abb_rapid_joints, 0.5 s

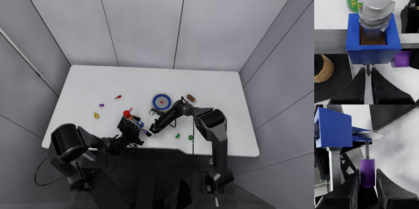R joints 27 124 -67 63 66 -65, 230 6 57, -44 69 -58, 55 -31 -78, 21. L joints -55 101 -24 -36 -32 19, 243 71 45, 60 -37 -71, -55 -83 -4, 6. Camera -89 -22 936, 50 -1 -87, 2 -100 2
T_ROB_R: MoveAbsJ [26.6,124.2,-67.2,62.9,65.9,-65.3], vmax, fine, tool0;
T_ROB_R: g_MoveTo 20.6;
T_ROB_L: MoveAbsJ [-54.9,101.0,-23.6,-35.7,-32.4,18.7], vmax, fine, tool0;
T_ROB_L: g_MoveTo 5.6;

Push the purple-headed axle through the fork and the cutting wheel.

T_ROB_R: MoveAbsJ [27.2,124.9,-68.8,62.8,66.1,-63.6], vmax, fine, tool0;
T_ROB_R: g_MoveTo 0.0;
T_ROB_L: MoveAbsJ [-54.9,101.0,-23.6,-35.8,-32.4,18.7], vmax, fine, tool0;
T_ROB_L: g_MoveTo 0.0;
